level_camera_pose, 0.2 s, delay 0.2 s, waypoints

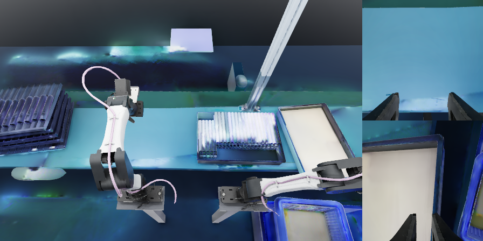R 821 964 254, 43 79 43, 17 40 -90, 13. L -224 787 526, 1 88 48, 100 -1 -2, 41. Camera 1155, -2 86 51, 100 2 0
R705741314543579543517540410013 L444697382501588548600499498041

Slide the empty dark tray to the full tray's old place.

R701755318544586526511524404026 L444697382501588548600500498040
